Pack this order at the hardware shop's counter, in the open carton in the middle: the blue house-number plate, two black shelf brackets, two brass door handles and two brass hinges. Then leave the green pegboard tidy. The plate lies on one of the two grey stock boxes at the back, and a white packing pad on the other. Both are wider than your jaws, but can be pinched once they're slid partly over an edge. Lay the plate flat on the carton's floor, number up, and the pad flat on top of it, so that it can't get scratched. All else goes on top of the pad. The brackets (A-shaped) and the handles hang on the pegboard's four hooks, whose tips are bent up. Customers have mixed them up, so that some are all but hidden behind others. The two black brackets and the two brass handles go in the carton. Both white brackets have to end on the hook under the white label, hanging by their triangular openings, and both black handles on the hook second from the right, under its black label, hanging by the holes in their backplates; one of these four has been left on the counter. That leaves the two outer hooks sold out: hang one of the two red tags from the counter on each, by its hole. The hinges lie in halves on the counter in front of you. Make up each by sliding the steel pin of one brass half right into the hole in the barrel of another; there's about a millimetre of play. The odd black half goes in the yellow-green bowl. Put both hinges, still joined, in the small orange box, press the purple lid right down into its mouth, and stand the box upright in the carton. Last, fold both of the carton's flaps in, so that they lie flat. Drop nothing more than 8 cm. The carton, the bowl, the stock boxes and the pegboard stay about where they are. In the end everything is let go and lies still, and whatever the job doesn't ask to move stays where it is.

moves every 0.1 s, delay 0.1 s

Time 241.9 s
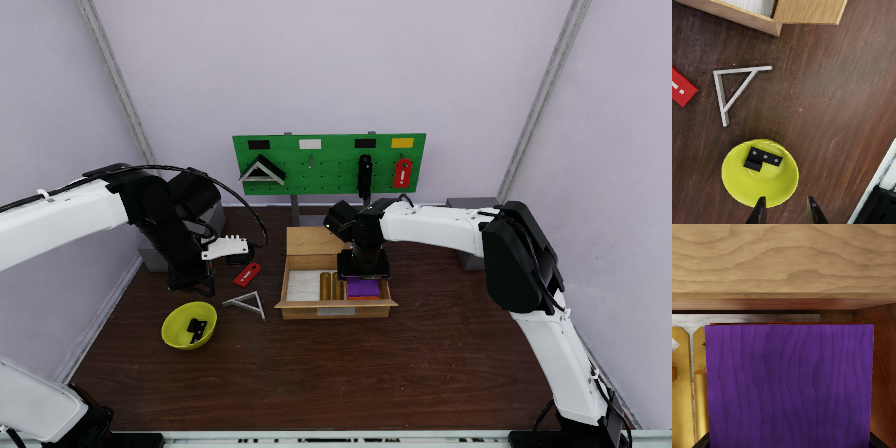C539 R515654379503595531600496503074 L439619348519598507532501405024

R500504500
R500504500
R501504499
R501504500
R501504500
R501503500
R501503500
R501503500
R501503500
R501503500
R501503500
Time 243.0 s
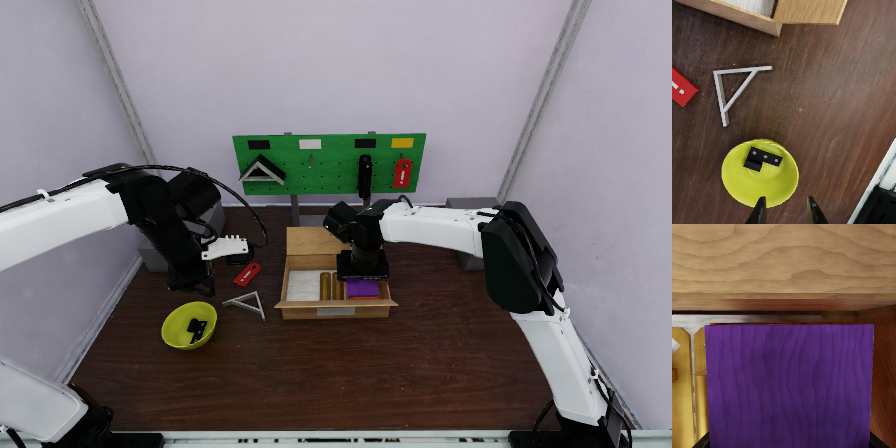C539 R515655379503595531600496503074 L439619348519598507532501405024

hold
hold
hold
hold
R500499500500500500514 L501498511508501501500
R500499500500500500510 L502495522515503502500
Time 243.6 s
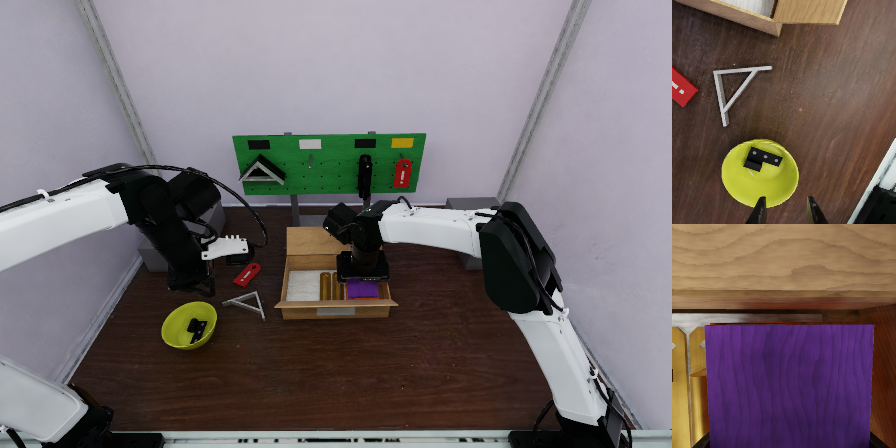C539 R515655379504595531600495503074 L439619348519598507532501405024

R500484500500500500509 L502493529520504503500
R500469499 L502492531522505503500
R500456498 L503491530522505502500
R502462495 L503492525518505502500
R509463491497500498500 L503491527519505502500
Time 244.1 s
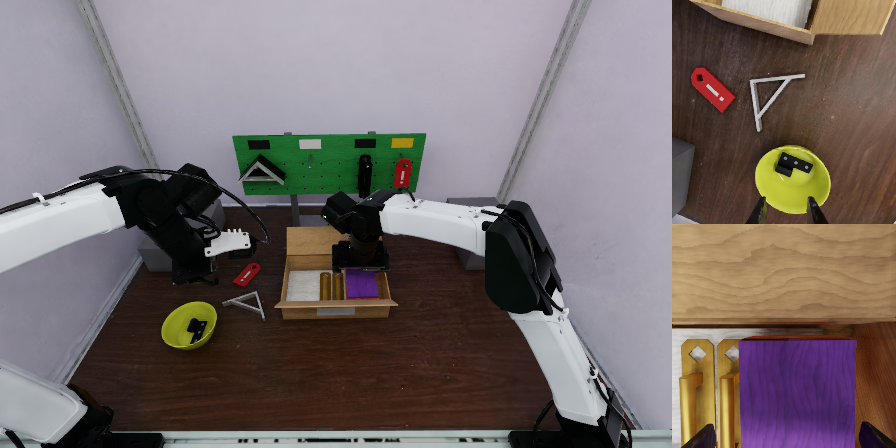C539 R513647382501594535600498503084 L439618355516596523530518406024

R514463489495501497500 L504491529520505502500
R516459490495501497500 L504491529521505502500
R527464491496503498500 L504489531523505502500
R541478490495504497500 L505486533524505501500
R553490489494506496500 L505485534524505501500
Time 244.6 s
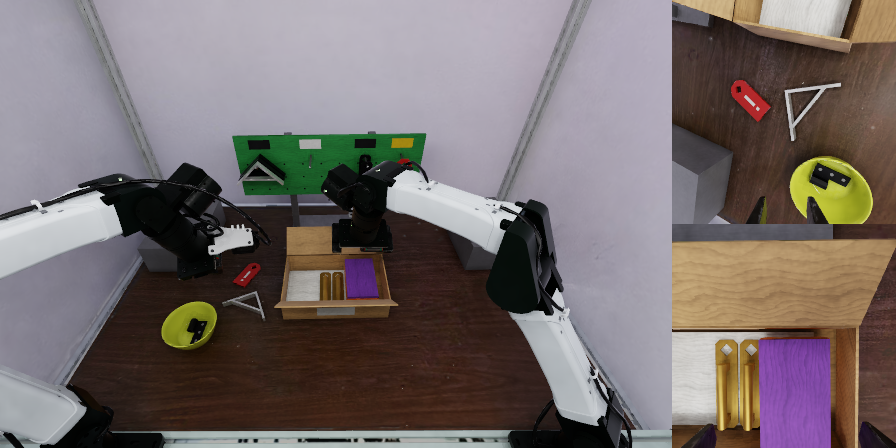C539 R514633382501593536600498502084 L439617362515591539524535409024

R558489492495507498500 L506484535524505501500
R554486494497506500500 L506483535525505501500
R549487494498505500500 L505483535525505501500
R546489496498505501500 L505481535525505501500
R545491496498505502500 L505479536526505501500
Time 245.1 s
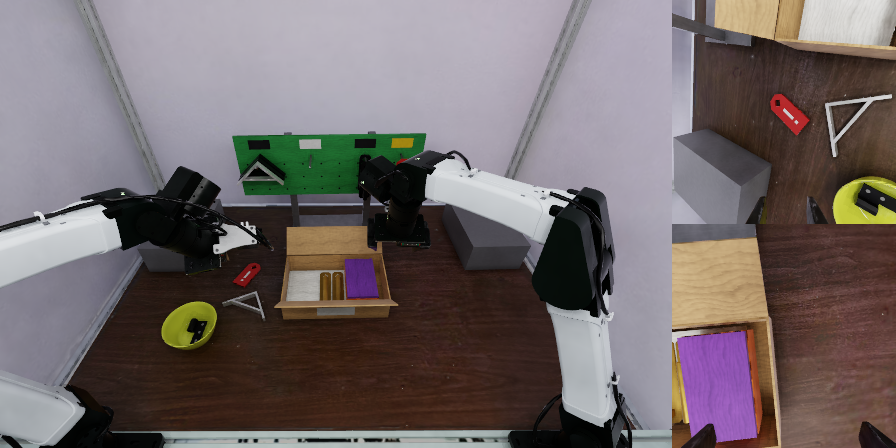C539 R535628381508594532600494493084 L441616370516582555517553417024

R544494496498505502500 L506478535526504501500
R545493495498505502500 L505478535526504501500
R544492495498505503500 L504476536527504500500
R542493495498504503500 L503475536527503500500
R528496494497503503500 L502473540529503500500
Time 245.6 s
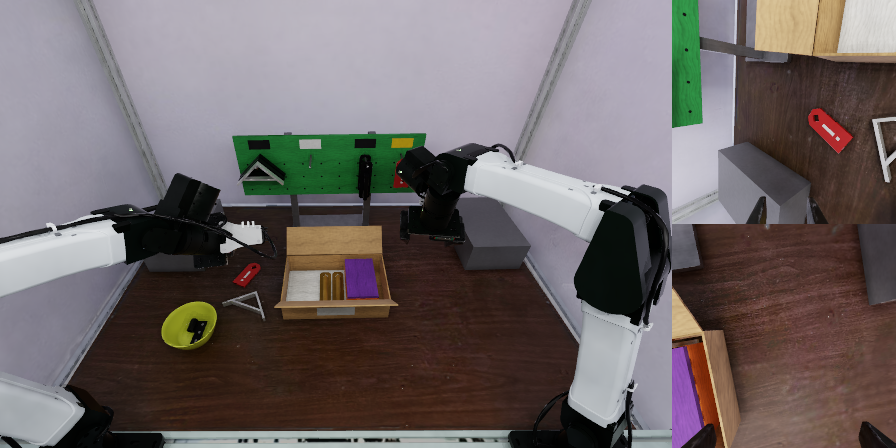C539 R551625381511594532599493486084 L443615378518571568510568427024

R512500493497500503500 L503470543532504500500
R499503492496498503500 L504469546534505501505
R497506491496498503500 L504471547535505501505
R496506491496499503500 L506470547536505501500
R496506491496499503500 L506467546537506501500
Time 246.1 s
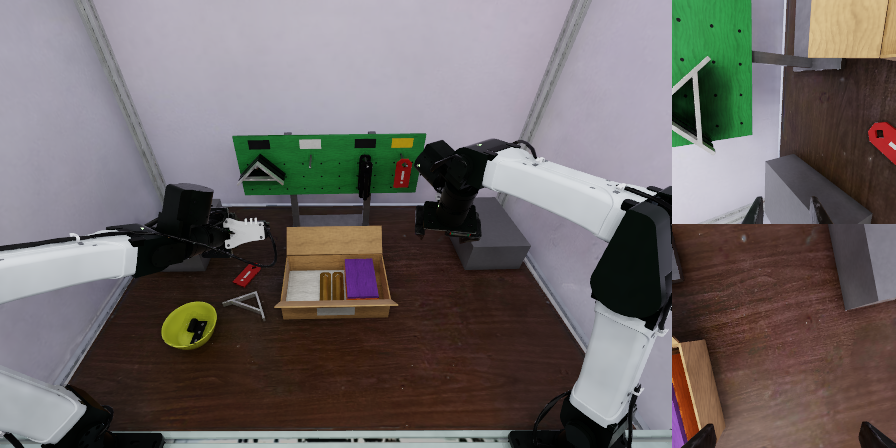C539 R560623382513594533598493482084 L443613390522548585503587450028

R497504492496499503500 L507463544538507500500
R498501495498499502500 L507460541537507500500
R499499496 L506462530531506499500
R500499497 L507465524525505498500
L506468520520504497500
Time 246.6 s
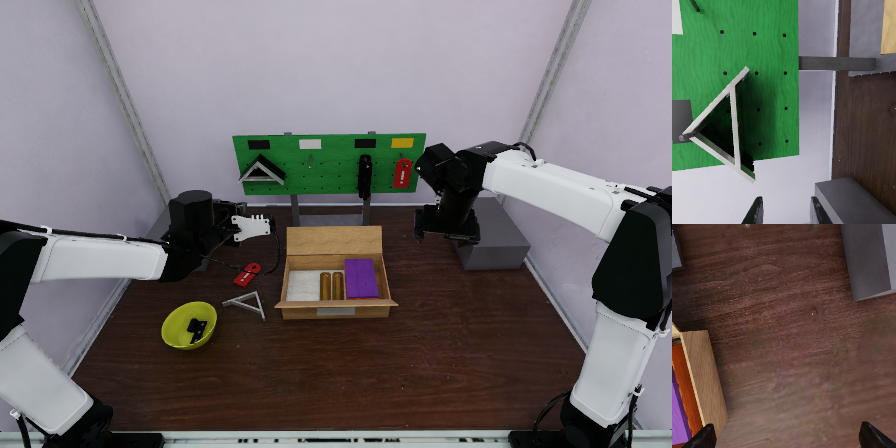C539 R558624380510595530598495483084 L445611404526523594497597477028

L506473520517503497500
L505476520515502498500
L504473518515501497500
L504471516514501497500
L502472515513501497500
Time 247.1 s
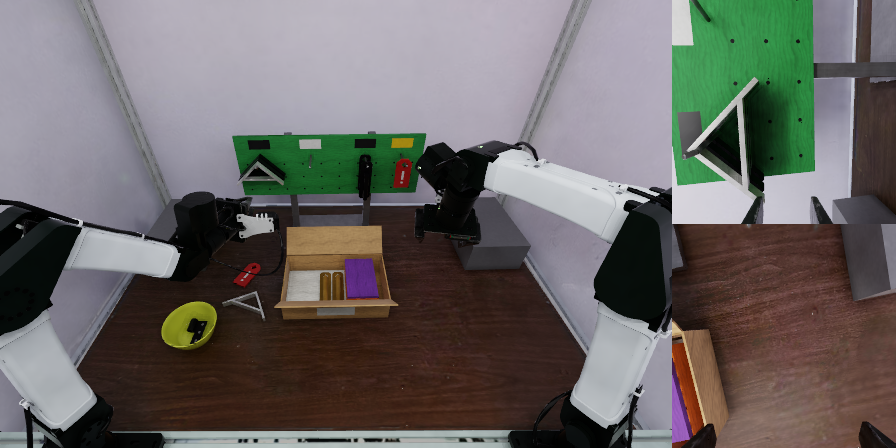C539 R558624380509595531599496483084 L446612409529515594496599485028

L502473515513501497500
L502475515512501497500
L502477512511501497500
L501476508510500497500
L500475506510500497500
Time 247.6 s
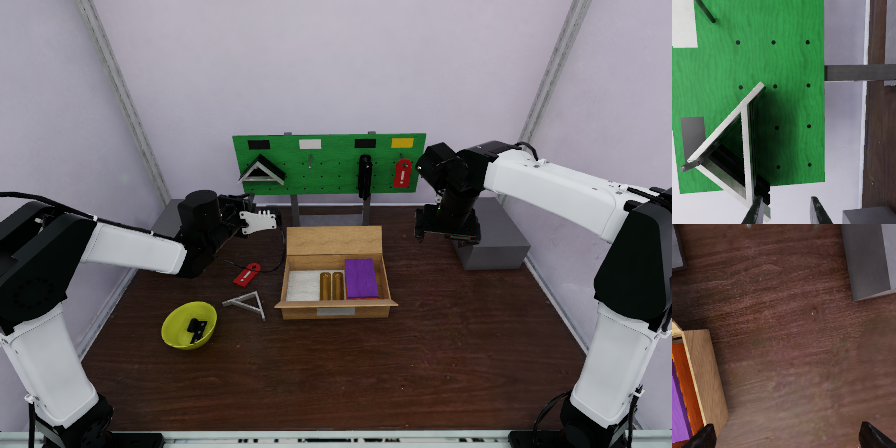C539 R559624380509595531599496483084 L447611413530512595496599489028

L500475505509500497500
L500476505509500497500
L499477505509500497500
L499479504508500497500
L499486503506500498500
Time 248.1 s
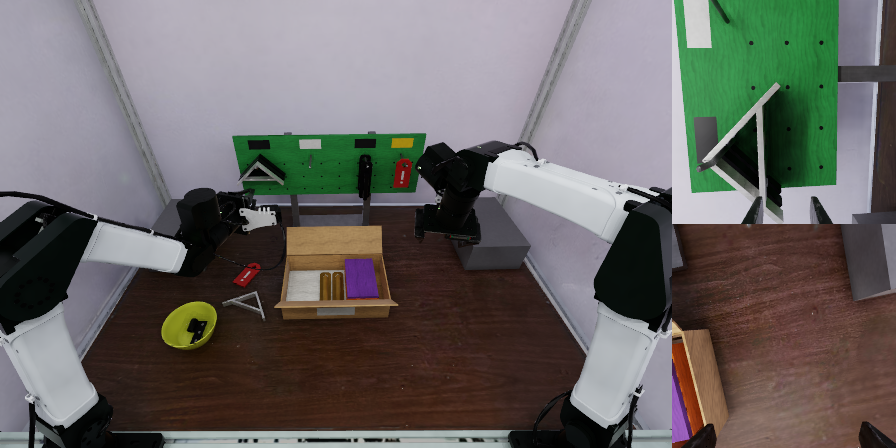C539 R559624380509595531599496483084 L447608414530507595497600493028

L500493502503500499500
L501498501
hold
hold
hold
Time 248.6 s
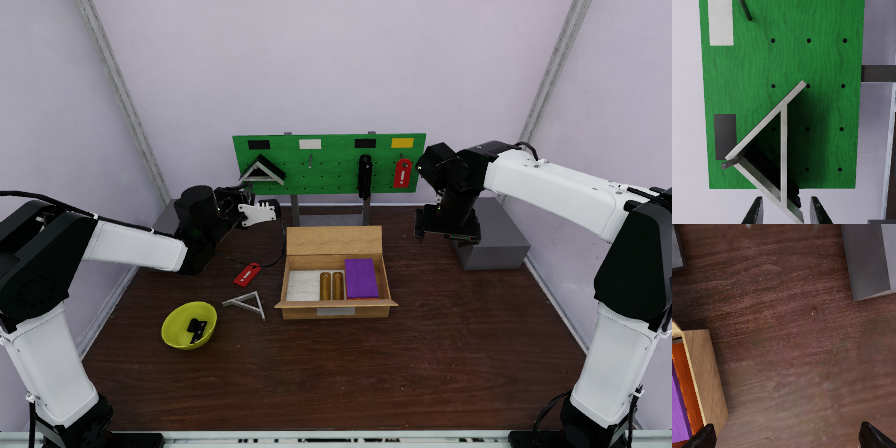C539 R559624380509595531599496483084 L447605414530502595499600498028

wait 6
L503503506500500501500
L505504513501500501500
L507504519
L507504519502499501500
L505500514
L502498507
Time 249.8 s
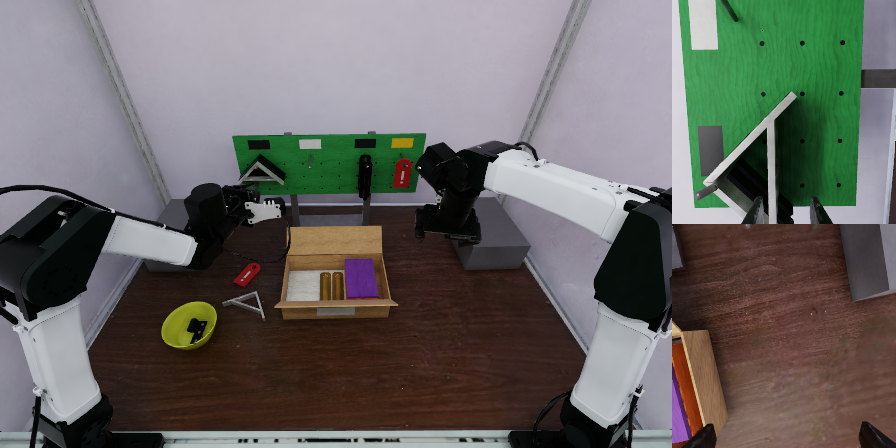C539 R559624380510595531599495483084 L450607420530503595498600498028

L500496502
L499495500
L499495500
L500494504
L501493507
L501494508
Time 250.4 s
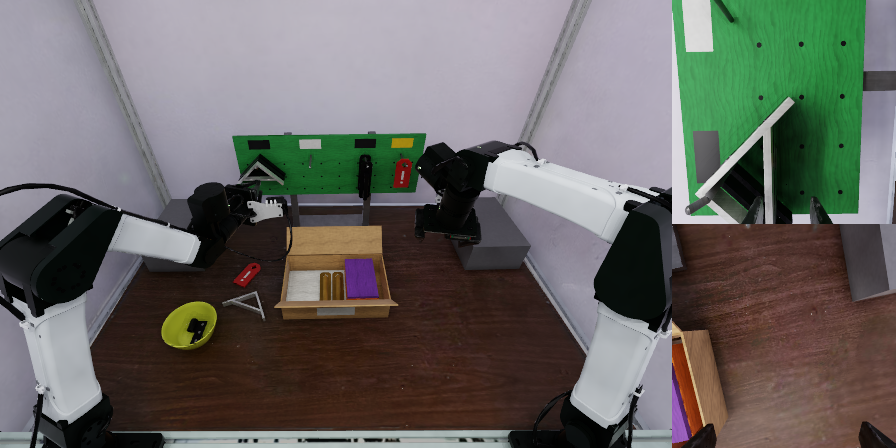C539 R559624380510595531599495483084 L450607421530502595497600499028

L501495510501499500496
L502496511
L501498509
L499502506
L498507502497499501500
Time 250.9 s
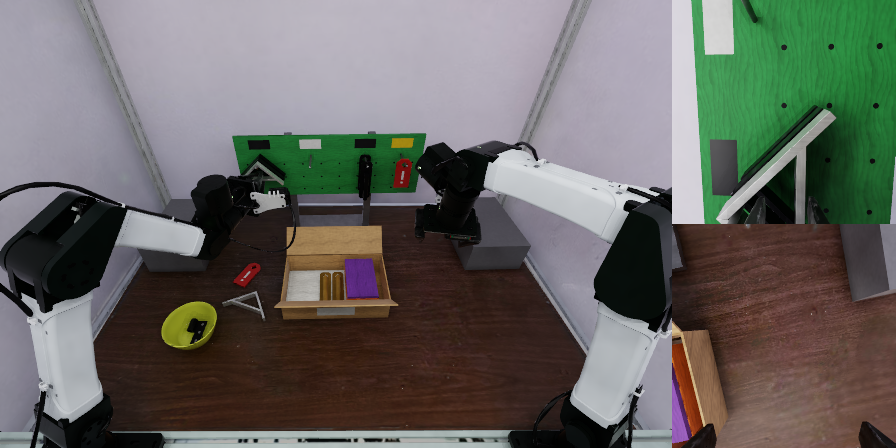C539 R559624380510595531599495483084 L452602425530497595499600503025

L497509501496499501500
L497509501496499501500
L497509501496499501500
L498508501497499501500
L498505501
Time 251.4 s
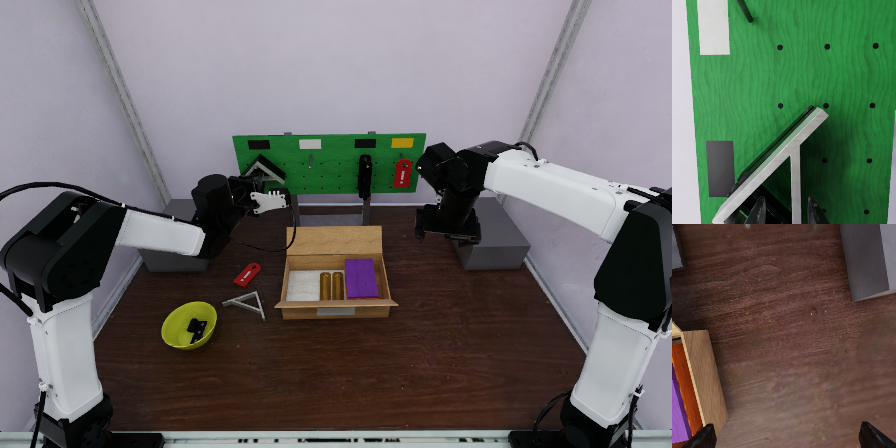C539 R559624380510595531599495483084 L452603425530499595498600502025

L498503501
L499502501
hold
hold
hold
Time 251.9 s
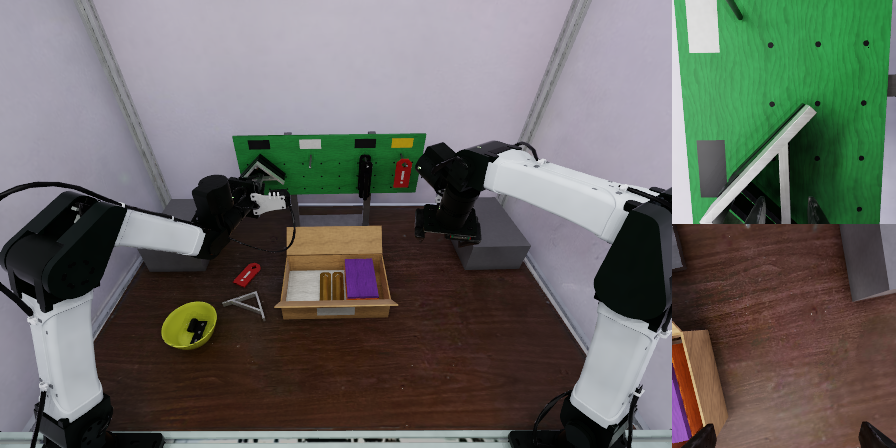C539 R559624380510595531599495483084 L451604425530501595497600500025

hold
L500498500
L500498500
hold
L500498500
hold
L500498500500500500475
L500498500500500500475
L500498500500500500488
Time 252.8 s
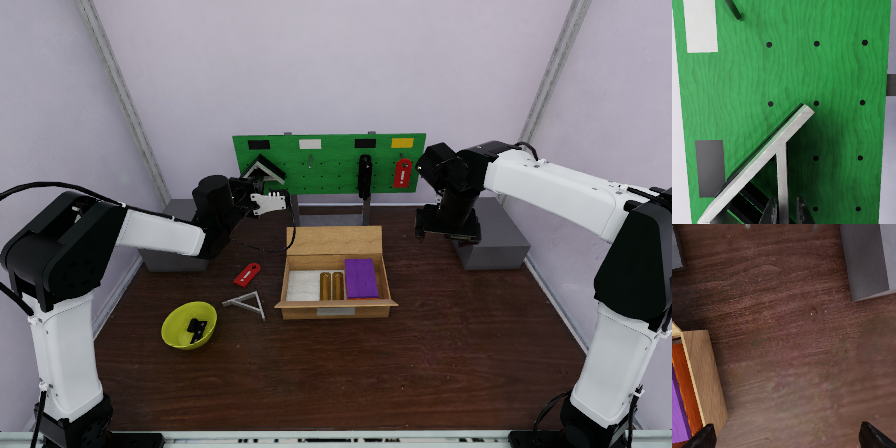C539 R559624380510595531599495483084 L451604426529500596498600501008

L503503498
L503502498
L503502498
L502502498
L502502498
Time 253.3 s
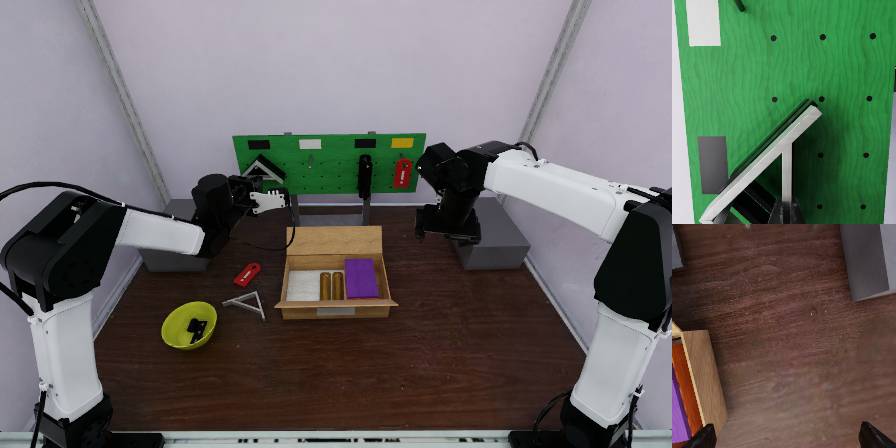C539 R559624380510595531599495483084 L451604426529500596498600500004

L501501498
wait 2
L499491498
L499482498499499499496
L499477491
L499473485
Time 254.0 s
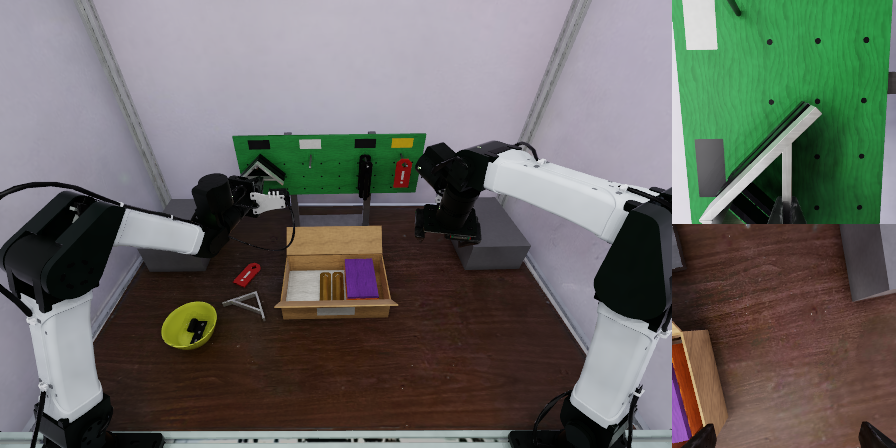C539 R559624380510595531599495483084 L451604425530503596497600498005

L498470475502498498496
L500470465503499498496
L513479464502499498496
L525485469502498498496
L529490477502498498496
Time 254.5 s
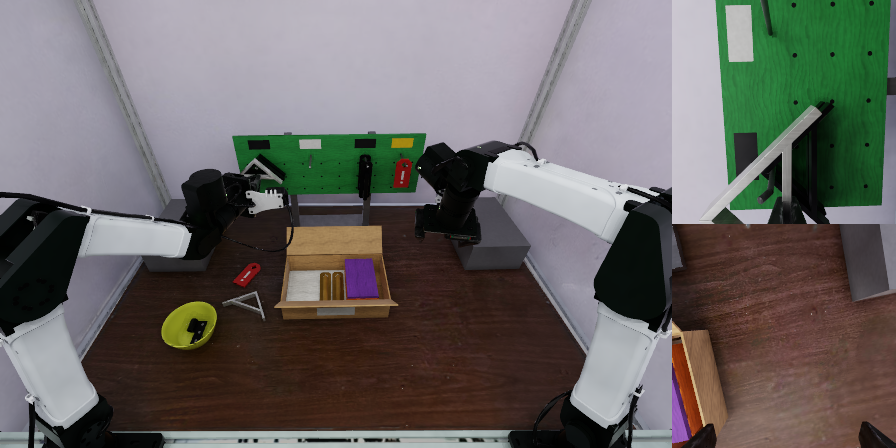C539 R559624380510595531599495483084 L453597416530503595497600498005

L532498484501497498496
L531499489501496498496
L533499493502495498496
L526498499502495498496
L524496504502496498496
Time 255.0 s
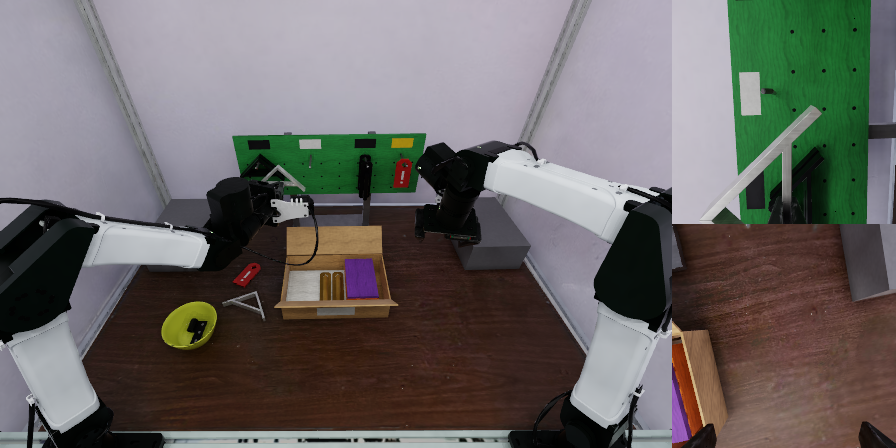C539 R559624380510595531599495483084 L469598408532504595496600497005

L519494508503496497496
L518493510503496497496
L514495509503496497496
L512495509503497498496
L509494510503498498496
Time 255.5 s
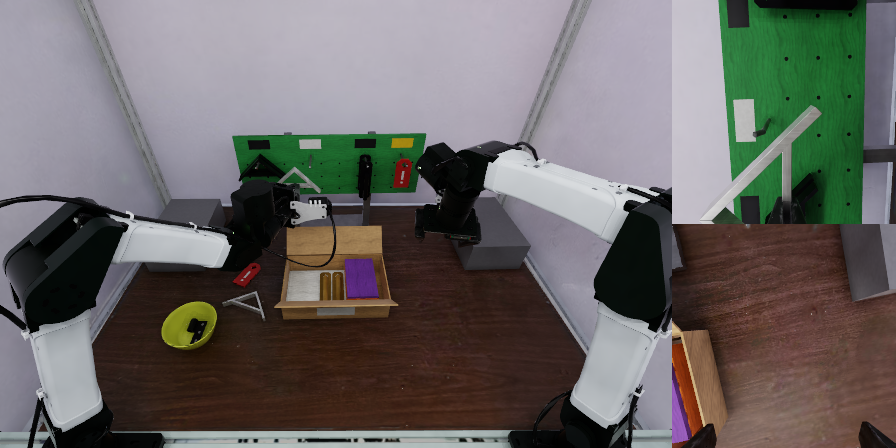C539 R559624380510595531599495483084 L476600410530504595496600497005

L507492513503498497496
L504493510503498498496
L504494510502498498496
L504494509502498498496
L505494511502498498496
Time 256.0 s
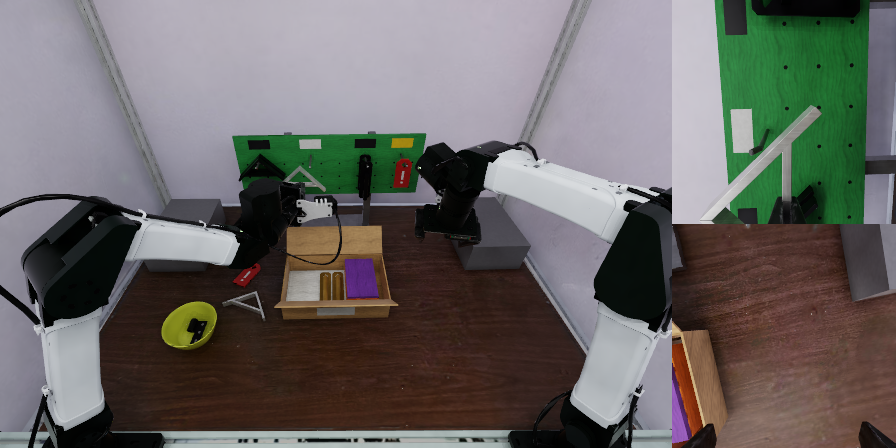C539 R559624380510595531599495483084 L479600412530504595496600497005

L505495512502498498496
L503496510502498498496
L502495507502498498496
L500494504502499498496
L500492504503499498496
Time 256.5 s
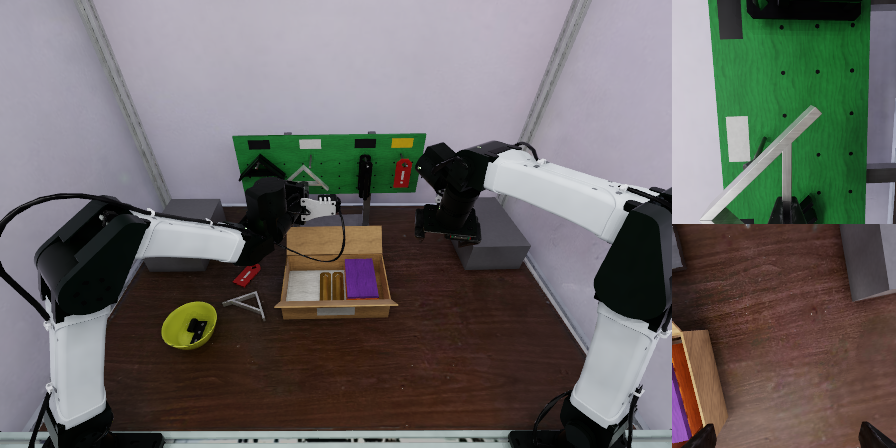C539 R559624380510595531599495483084 L481601414530504595496600497005

L500492504503499498496
L501492503503499498496
L501492503503499498496
L500493502502499498496
L499494501502499498496
L499495501
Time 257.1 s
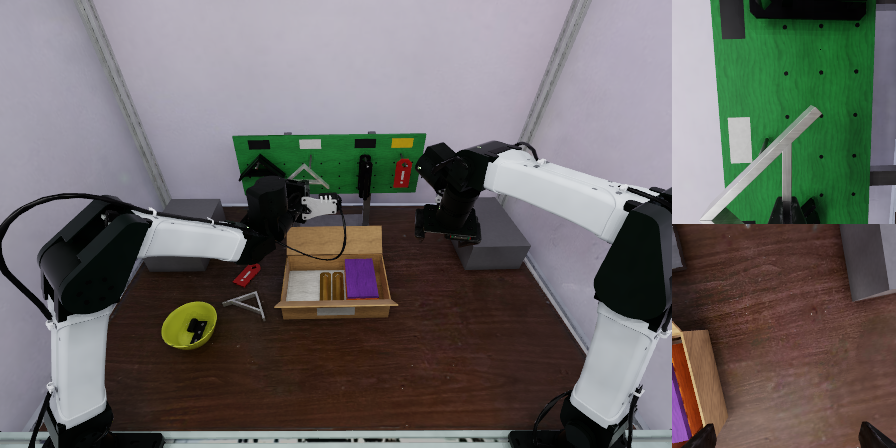C539 R559624380510595531599495483084 L481600415529503596496600498005

L500496500
L500497500
hold
hold
hold
